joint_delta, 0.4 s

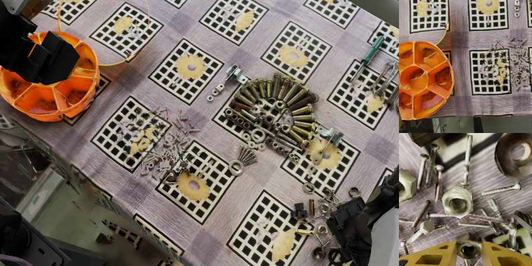R joints -3 119 84 -56 0 26, 380 -249 23, 0 1 -100, -49 -87 0, 16. L joints 12 76 98 -85 6 12, 269 272 311, 47 0 -88, -2 -100 -1, 94. Camera 154 -91 749, 29 23 -93, 61 -79 0

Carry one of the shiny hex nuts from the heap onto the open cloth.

R500433503476499500495
